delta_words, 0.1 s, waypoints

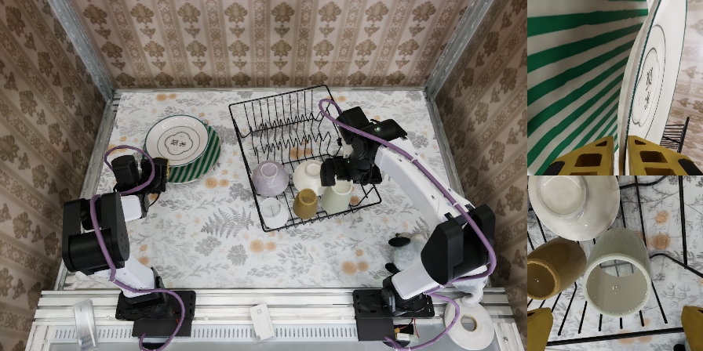R 210 816 444, -6 99 14, 100 5 8, 85. L -296 912 552, 25 50 83, 12 -86 49, 4. Camera 992, 0 87 49, 100 0 0

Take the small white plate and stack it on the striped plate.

R left 2 down 20 away 8 tipaway 0 open 1 L left 2 down 14 away 6 tipaway 1 tipleft 1 close 4
